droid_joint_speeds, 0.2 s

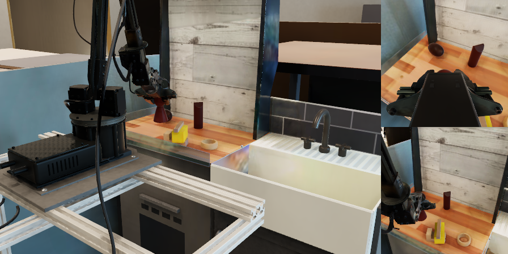R joints 22 14 58 -11 -44 5, 289 138 107, 75 44 -49, 51 -86 -1, 30. Camera -396 -559 329, 72 63 -29, 65 -76 0

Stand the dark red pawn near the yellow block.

[0.14, 0.05, 0.06, 0.12, -0.09, -0.09, 0.67]
